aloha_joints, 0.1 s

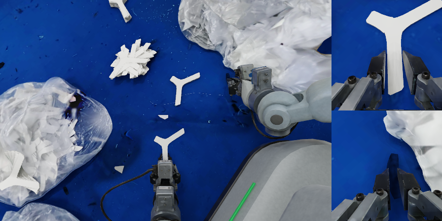R joints -84 47 -11 94 75 21 53, 229 -369 11, 45 -38 -80, -66 -75 -1, 12. L joints 52 -52 52 -87 -34 9 -15, 258 -4 10, 41 -53 -75, -79 -62 1, 21. Camera 250 -1 758, 13 -17 -98, -81 -59 0
[0.906, -0.904, 0.900, -1.524, -0.590, 0.156, -0.268, 0.21, -1.472, 0.824, -0.194, 1.636, 1.309, 0.361, 0.916, 0.12]

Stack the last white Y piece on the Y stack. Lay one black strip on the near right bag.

[0.906, -0.904, 0.900, -1.524, -0.590, 0.155, -0.268, 0.14, -1.472, 0.825, -0.194, 1.636, 1.309, 0.361, 0.917, 0.05]
